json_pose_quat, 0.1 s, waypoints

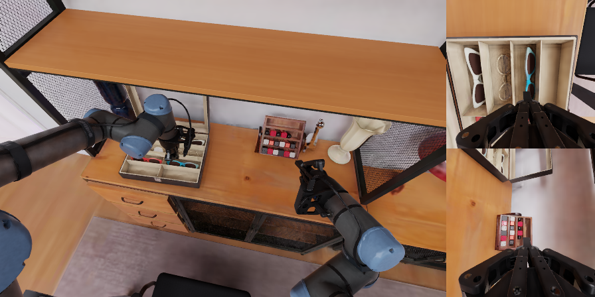R 574 -246 265, 81 39 -44, 47 3 88, 0. L 622 206 78, 0 0 -100, -100 -5 0, 0. Camera 217 -73 855, 52 10 -85, 19 -98 0
{"right": {"position": [0.574, -0.246, 0.265], "rotation": [0.241, 0.515, 0.674, 0.470], "gripper": 0.000}, "left": {"position": [0.622, 0.206, 0.078], "rotation": [0.001, 0.724, -0.690, 0.000], "gripper": 0.000}}

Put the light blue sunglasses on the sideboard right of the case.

{"right": {"position": [0.574, -0.245, 0.265], "rotation": [0.244, 0.514, 0.673, 0.472]}, "left": {"position": [0.622, 0.187, 0.068], "gripper": 0.025}}
